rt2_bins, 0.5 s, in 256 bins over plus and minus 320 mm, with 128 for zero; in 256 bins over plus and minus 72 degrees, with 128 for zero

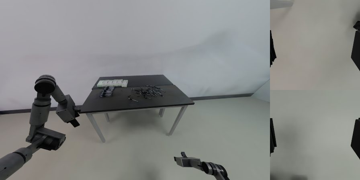R 531 -389 -291, 34 3 -94, 0 -100 -3, 72. L 634 397 138, 0 0 -100, -85 -53 0, 72. Base. Camera 331 1 588, 82 0 -57, 0 -100 -1

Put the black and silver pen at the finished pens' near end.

0 128 128 128 128 128 128 1 128 128 128 128 128 128 0 138 128 123
